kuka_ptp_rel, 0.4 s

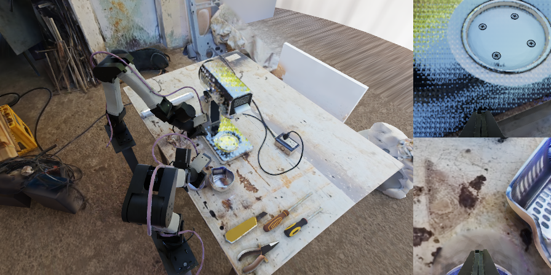R joints 51 78 20 3 20 26, 221 -131 32, 61 19 -77, 31 -95 1, 0. L joints -46 103 48 10 -17 -15, 340 29 74, 69 -29 -66, -40 -92 -2, 0. Camera -10 -547 841, 34 55 -76, 85 -53 0

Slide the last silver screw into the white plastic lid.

R: PTP_REL {A1 -0.01, A2 0.03, A3 -0.05, A4 0.09, A5 -0.10, A6 -0.02}
